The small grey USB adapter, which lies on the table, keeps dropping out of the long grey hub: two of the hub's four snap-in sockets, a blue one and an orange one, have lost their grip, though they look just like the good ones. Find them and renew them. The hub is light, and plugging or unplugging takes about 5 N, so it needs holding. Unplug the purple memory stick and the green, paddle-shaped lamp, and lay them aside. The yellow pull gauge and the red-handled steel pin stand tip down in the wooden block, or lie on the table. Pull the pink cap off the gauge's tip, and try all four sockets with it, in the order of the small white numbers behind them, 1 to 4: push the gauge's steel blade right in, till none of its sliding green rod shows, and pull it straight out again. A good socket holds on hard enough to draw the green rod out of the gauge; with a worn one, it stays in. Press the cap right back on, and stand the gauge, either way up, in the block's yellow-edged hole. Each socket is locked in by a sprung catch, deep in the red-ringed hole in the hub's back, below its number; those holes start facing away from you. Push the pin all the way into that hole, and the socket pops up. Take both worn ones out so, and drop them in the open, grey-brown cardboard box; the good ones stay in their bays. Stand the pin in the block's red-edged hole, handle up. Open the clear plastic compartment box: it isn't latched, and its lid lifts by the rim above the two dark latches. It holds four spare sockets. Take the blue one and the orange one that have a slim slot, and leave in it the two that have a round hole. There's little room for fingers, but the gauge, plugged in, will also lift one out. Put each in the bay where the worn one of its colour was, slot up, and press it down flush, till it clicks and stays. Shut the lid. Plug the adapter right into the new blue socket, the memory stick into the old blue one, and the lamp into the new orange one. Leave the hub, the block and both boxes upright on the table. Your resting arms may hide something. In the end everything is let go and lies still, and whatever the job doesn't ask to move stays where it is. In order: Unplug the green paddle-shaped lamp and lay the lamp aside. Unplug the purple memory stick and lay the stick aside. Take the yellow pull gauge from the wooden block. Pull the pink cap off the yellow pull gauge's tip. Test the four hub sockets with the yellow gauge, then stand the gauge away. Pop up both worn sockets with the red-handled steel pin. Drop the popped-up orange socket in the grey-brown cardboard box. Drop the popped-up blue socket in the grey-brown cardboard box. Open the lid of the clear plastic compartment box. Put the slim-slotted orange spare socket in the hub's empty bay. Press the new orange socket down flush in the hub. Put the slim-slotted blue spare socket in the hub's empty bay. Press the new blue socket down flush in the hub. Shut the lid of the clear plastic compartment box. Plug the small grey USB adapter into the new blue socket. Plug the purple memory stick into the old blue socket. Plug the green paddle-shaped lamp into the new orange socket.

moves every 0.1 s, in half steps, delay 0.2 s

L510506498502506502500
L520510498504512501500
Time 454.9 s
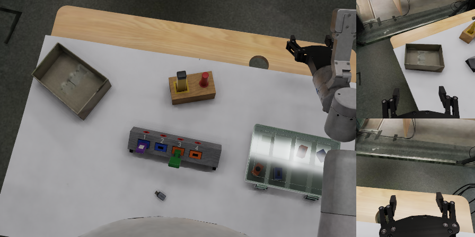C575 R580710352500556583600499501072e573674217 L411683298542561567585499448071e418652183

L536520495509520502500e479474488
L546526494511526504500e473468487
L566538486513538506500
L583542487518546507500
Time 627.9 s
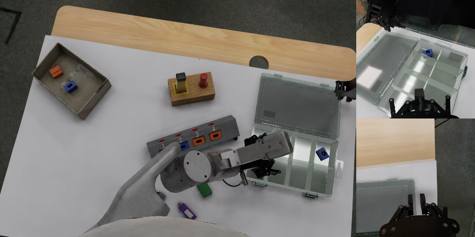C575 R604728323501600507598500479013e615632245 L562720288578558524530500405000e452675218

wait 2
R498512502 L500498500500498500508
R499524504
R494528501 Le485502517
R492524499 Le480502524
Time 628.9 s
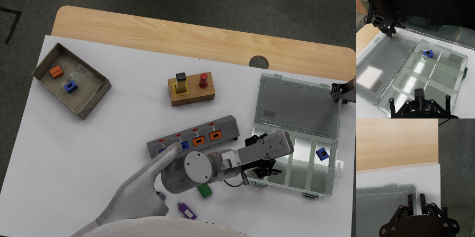C575 R604734323501600507598500479013e613633247 L562720288578558525531500405000e450675221

R494508501498500500495 L498520500e483500519
R496504499498500500495 L496520501
R496502499500498500495 L498514500
R498502498500498500495 L498510500
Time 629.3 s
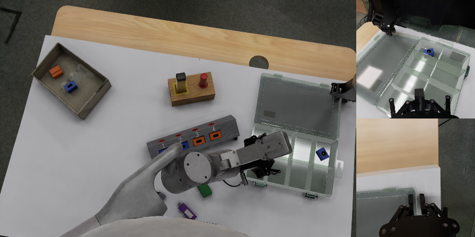C575 R605735324502600507598500479010e612632249 L562722288578557525531500405000e448676223

R498502498500500500495e501486508 L498506500
Re502484510 L498506500e487500517
L498508500e486500521
L498510500
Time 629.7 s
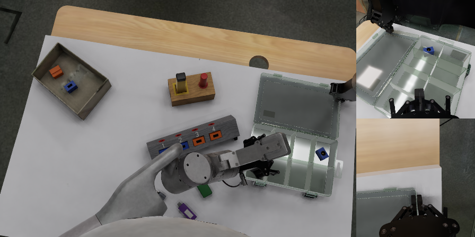C575 R604736324501600508598500479002e612631249 L562724288578557525531500405000e448676223

R500502498498500500508 L498510500
L496510499
L496510499
L496510499
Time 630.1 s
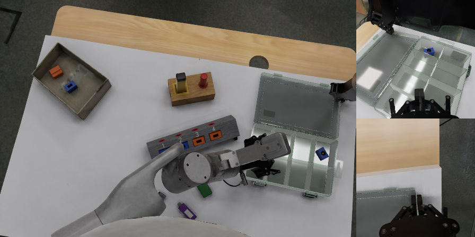C575 R604736324502600507598500479002e612630250 L562724289578557525531500405000e446675226

L496510499
L495510497
L495510497
L495510497
L495510497
L495510497
L496508499
L496508499
L495508497
R499494496508500499500 L495508497
R499484496516500497500 L496508499
R499468496529500495500 L496508499
R497458496539498493500 L495508497
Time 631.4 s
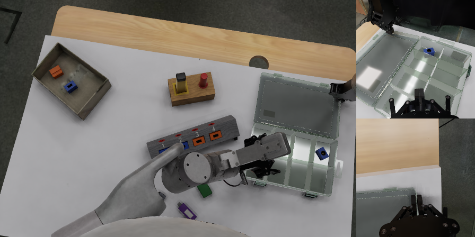C575 R604735324503599511598499479003e614630247 L562724289578557525531500405000e446675226

R498452490545498492500 L495508497
R497450486549500491500 L495508497
R496450480549500491500 L495508497
R496452476549500491500 L495508497
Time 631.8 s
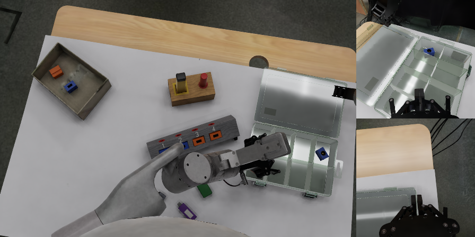C575 R605726325509591540598499479003e624626233 L562724289578557525531500405000e447675226

R495456471547500491500 L495508497
R494460467545500492500 L495508497
R493464463545500490500 L495508497
R493466461543500490500 L495508497
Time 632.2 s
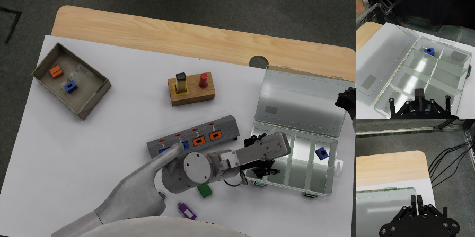C575 R604715323515569570598500479003e629623220 L562724289578557525531501405000e447675226

R492470457543500492500 L495508497
R491474453545500492500 L495508497
R491480451543500492500e488540480 L495508497
R491484451543500492500e483550483 L495508497
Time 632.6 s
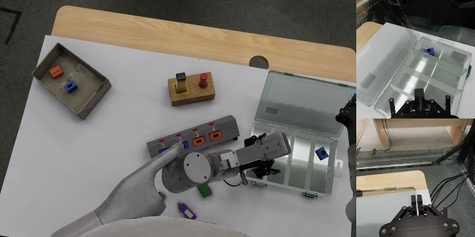C575 R602707316519540590598499479003e629625214 L562724289578557525531501405000e447675226

R491490449545500492500 L495508497
R491494449545502492500 L495508497
R491498449543502492500 L496508499
R490500447543502492500 L496508499
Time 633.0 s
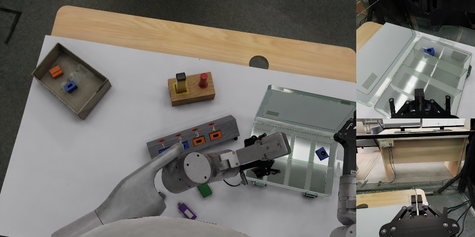C575 R601701307520505598598499480003e625635211 L562724289578557525531500405000e447675226

R488504447528502495500e456560441 L496508499
R490510445510502500500e471534432 L496508499
R489514443 L496508499
R490518447 L496508499
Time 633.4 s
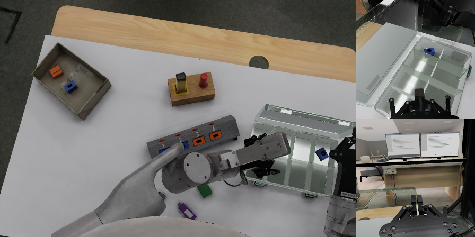C575 R599699298521479596598499479003e617647204 L562724289578557525531500405000e447675226

R493514465 L496508499
R496510476 L496508499
R498504490e487506476 L496508499
Re490506481 L496508499
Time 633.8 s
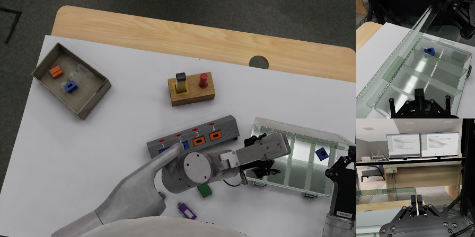C575 R597702289520479596598500479003e614649196 L562724289578557525531500405000e447675226

L496508499
L496508499
L496508499
L496508499
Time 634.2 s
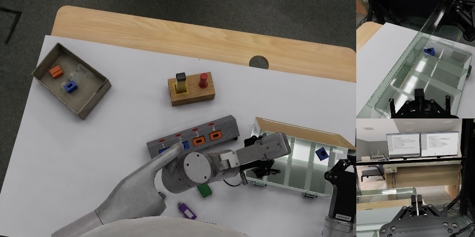C575 R596703288520479596598500479003e613650194 L562724289578557525531500405000e447675226

L496508499
L496508499
L496508499
L496508499
L496508499
L496508499
L496508499
R502498500500500500518 L496496499500500500490
R502498500500500500518 L496484499
R502500500500500498514 L491478498
Re485508476 L492472499
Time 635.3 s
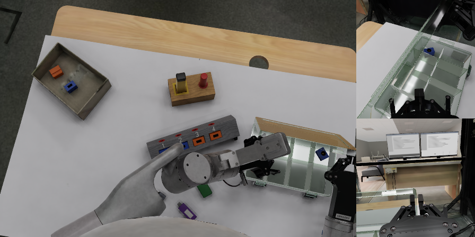C575 R597702288521479596598500479011e613650193 L562724288578557525531500405000e446675226

Re482508469 L481474495
R501508492 L470478493504498497500e460494493
R497506486492500501500 L447478488506498499500e440490483
R495502485486500503500 L432476482510500498500
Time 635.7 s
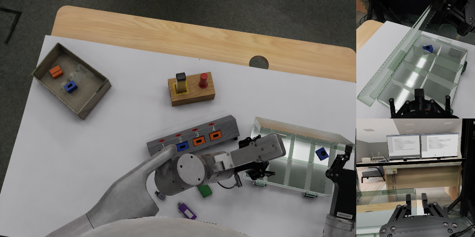C575 R597702289520479596598500479019e612650190 L558721287577558526531500405000e441675224

R491504475476498504500e522460467 L405474483516500499500
R488508470469498506500e526448465 L387474484520500498500
R489524453461500507500 L376480490528502499540
R486534446455498508500 L373486495533502500540
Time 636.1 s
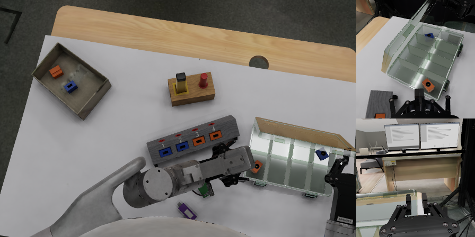C575 R596702286522491597598500478019e615645187 L541718284577556531532508405000e426670218

R485548444453496509500 L374496501537502501540e409428460
R486554448453496509500 L376500503539504501534e425430467
R488552456459498508500 L390510500531504500522
R489544461463498507500 L402512500527504501511
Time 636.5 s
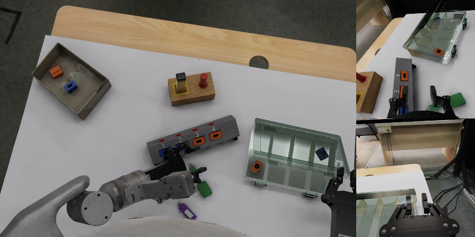C575 R594711276522523595598500478019e622634185 L515716284577547542530531410045e406658211

R491538465467498506500 L425508500520504500500
R492530467471498505500 L441508499516502499500
R494520477480498504500 L464502501511502496500
R495512487490498502500 L475500498506502497500
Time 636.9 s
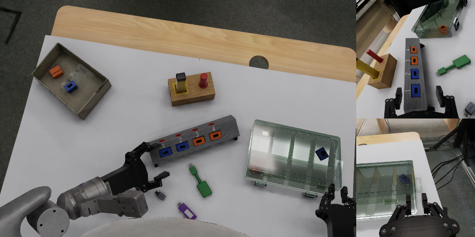C575 R592720268519548586597500478019e625627187 L497719284578540548528547416061e397648209

R498514488 L490492502
R497516486 L500492502
R495516483 L507490503e507504493
R494516481 L509488502
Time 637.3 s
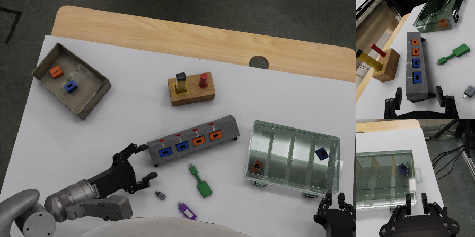C575 R592723266518554582598500478019e626625188 L491721283578538549528550418061e395646209

R496514476 L509488502
R495510474 L509488502
R495508472 L509488502
R495506472 L509488502
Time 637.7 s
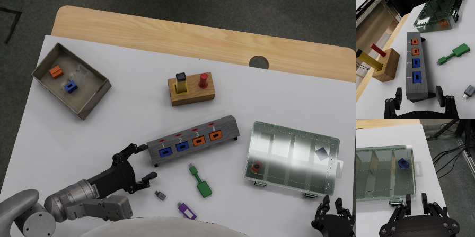C575 R591725263518553583598500478019e625627187 L491721283578538549527550418061e395646208

R496506480 L507492503
R498506488 L502496502
R499504494
R499502496
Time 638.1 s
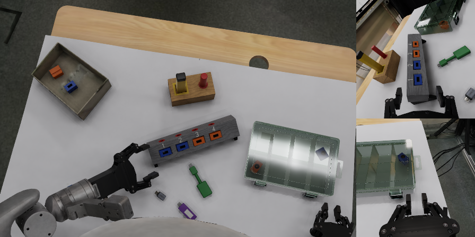C575 R590725259518554582598500478019e625627186 L492720283579537549528550418061e396646208

R499502496
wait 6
L501508508
L505518513
L507522515
L507524515
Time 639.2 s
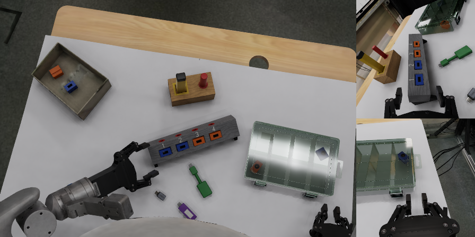C575 R590726259518554582598500479019e625627186 L492721284579537549528550418061e396647208

L505522515
L505520513
L505512507500498500490
L505508503500498500490
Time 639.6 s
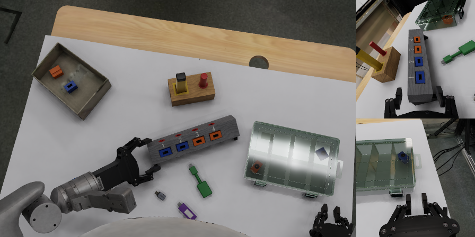C575 R590726259518554582598500479019e625627186 L493725288579537549528550418061e399651210

L502504500500500500493
hold
L502502498500500500460
L502502498500500500460
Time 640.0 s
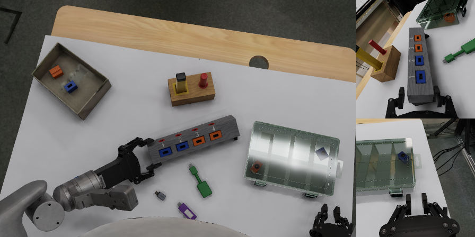C575 R590726259518554582598500479019e625627186 L493726289579536550529550418052e400652210

L502502498500500500460
L502502498500500500460
L502502498500500500460
hold
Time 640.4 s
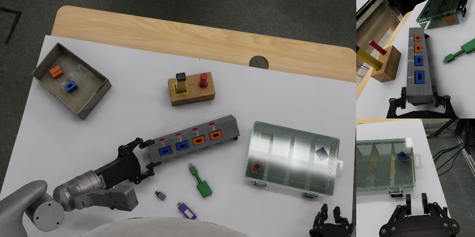C575 R590726259518554582598500479019e625627186 L493726289579536550529550419044e400652210

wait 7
R490502500500494500500 L500496498
R478502500500490500500 L502488498
R458504502500482502500 L506488501498498500490
R440504505503476504500 L510488508500494500490
R418504509503468504500 L522490520502488498490
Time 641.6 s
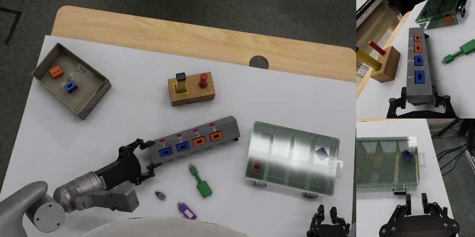C575 R587726258514554583599500484019e625627186 L494726288578537550529550418044e401652209

R402504510503464504500 L534492528502484498490
R386500511505458503500 L536490530502484498490
R376498511507454503500 L532488529502486498490
R374496513507454503511 L518492521502492498490
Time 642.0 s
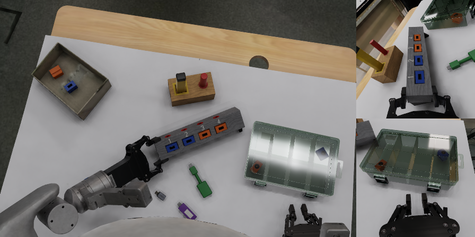C575 R569727259492553584600501509019e623630186 L498726291574538556535550421044e404655208

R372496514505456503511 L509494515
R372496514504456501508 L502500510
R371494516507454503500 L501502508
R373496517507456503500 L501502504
